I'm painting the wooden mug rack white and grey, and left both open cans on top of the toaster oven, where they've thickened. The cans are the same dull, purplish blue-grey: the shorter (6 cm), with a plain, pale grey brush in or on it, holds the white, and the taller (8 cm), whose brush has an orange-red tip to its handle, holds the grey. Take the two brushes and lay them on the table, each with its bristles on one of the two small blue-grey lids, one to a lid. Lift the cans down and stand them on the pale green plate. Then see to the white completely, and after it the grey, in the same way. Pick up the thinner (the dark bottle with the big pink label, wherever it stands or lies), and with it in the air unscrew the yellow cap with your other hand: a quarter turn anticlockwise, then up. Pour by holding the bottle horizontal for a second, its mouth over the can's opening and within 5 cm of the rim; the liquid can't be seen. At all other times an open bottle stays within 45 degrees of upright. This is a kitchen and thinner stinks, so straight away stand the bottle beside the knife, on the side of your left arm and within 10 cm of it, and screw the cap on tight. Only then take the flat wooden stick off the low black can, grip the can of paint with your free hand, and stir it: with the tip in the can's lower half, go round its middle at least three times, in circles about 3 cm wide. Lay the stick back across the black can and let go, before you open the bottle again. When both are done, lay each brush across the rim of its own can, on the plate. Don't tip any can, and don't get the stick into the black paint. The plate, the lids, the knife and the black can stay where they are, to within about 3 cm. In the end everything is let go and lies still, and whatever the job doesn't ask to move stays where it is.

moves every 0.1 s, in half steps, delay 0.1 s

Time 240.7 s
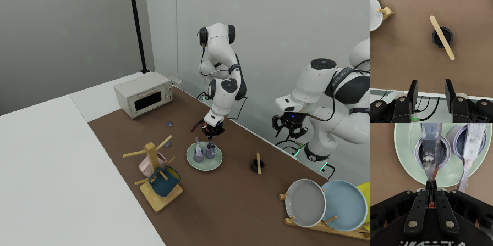C541 R537673415488599505401489491012e549566524 L614640385500600500428500569040e722567437

R499500502500500500514
hold
R503496500
R503496500
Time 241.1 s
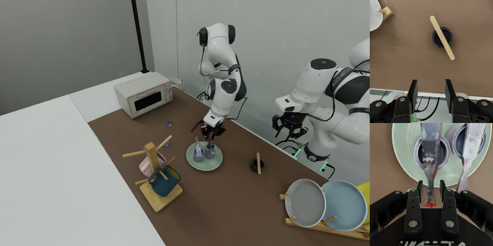C541 R537673415488599506401488491033e549566524 L614640385500600500428500569040e722567437

R503496500
R503496500
R503496500
R502496501
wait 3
R503476500
R507456497
R511418495
R515390496
R520374497
R524370498
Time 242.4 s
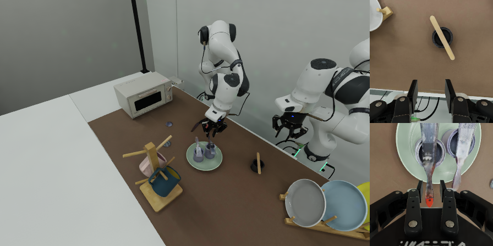C541 R537664414486599504401486491033e551565526 L614640385500600500428500569040e722567437

R523394499504500495500
R518420498505498494500
R513456499505498494500
R510482500506496492500
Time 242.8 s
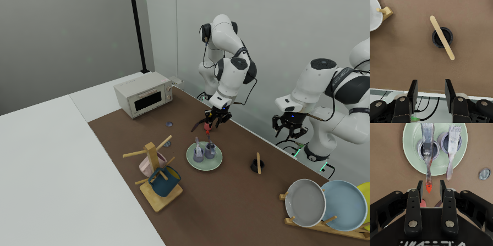C541 R539647414484599504401485493033e553563529 L614640385500600500428500569040e722567437

R509498501506496492500
R509502501504496491500
R510502500504496491500
R510502500504496491500
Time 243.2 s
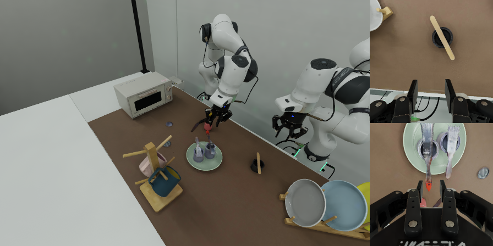C541 R540646414485599504401485493033e553563529 L614640385500600500428500569040e722567437

R506500499505496494500
hold
R497502493
R497504493
